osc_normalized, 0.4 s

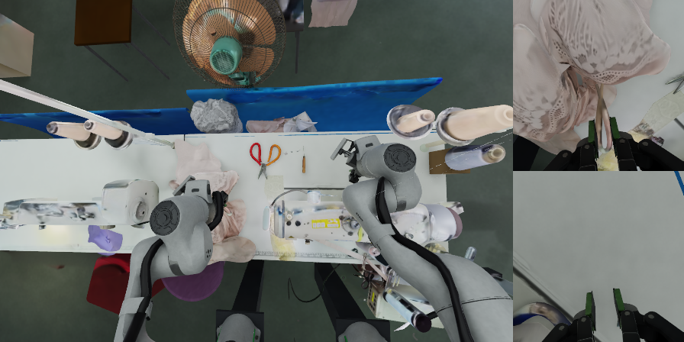R 687 -220 46, -1 -6 -100, 88 -48 2, 27. L 541 289 154, -6 -7 -100, 77 -63 0, 20. Camera 635 86 902, 5 10 -99, 0 -100 -10

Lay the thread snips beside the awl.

[-0.050, -0.272, -0.022, 0.013, 0.006, -0.205, 0.38, 0.148, -0.255, -0.095, -0.001, 0.003, -0.157, 1.00]
